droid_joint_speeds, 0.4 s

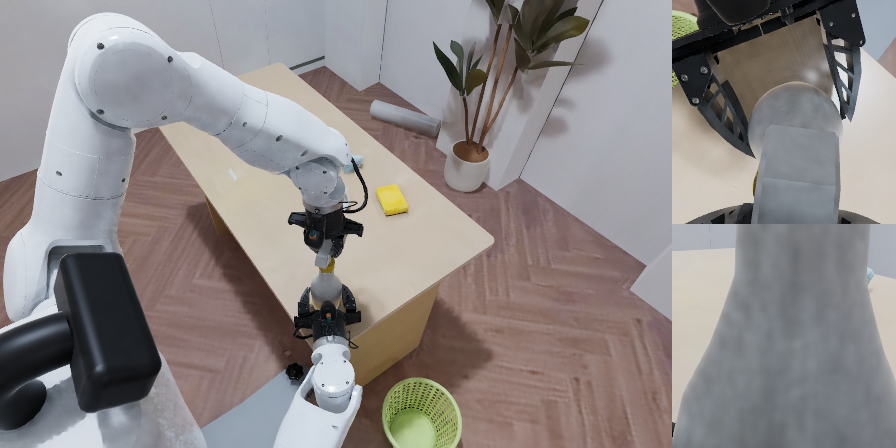R joints -88 -91 57 -80 -5 3 31, 400 204 64, 43 88 -18, 90 -44 0, 76. L joints 124 82 -95 -104 -48 -25 -35, 406 207 218, 2 -1 -100, -69 72 -2, 27. Camera 143 -251 922, 34 55 -76, 85 -53 0

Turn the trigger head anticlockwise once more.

[0.00, 0.00, 0.00, 0.00, 0.00, 0.00, 0.01, 0.59, 0.01, 0.00, -0.01, 0.02, -1.40, 1.30, -0.04, 1.00]
